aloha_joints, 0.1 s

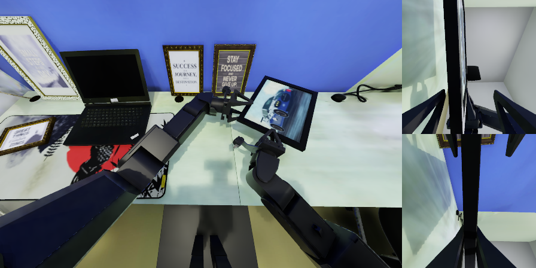R joints 13 22 32 -122 78 10 68, 432 -219 131, 88 -48 -2, 2 0 100, 15. L joints 34 -1 -40 69 112 4 -66, 529 -147 146, -22 -97 2, -1 2 100, 72. Torso joints 80. Base. Camera 219 25 495, 50 1 -86, 0 -100 -1
[0.585, -0.020, -0.697, 1.206, 1.959, 0.062, -1.158, 0.72, 0.220, 0.383, 0.565, -2.137, 1.360, 0.183, 1.181, 0.15, 0.080, 0.000, 0.000, 0.000]

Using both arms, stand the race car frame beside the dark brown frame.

[0.585, -0.018, -0.699, 1.202, 1.951, 0.066, -1.147, 0.55, 0.216, 0.385, 0.565, -2.145, 1.364, 0.185, 1.183, 0.00, 0.080, 0.000, 0.000, 0.000]
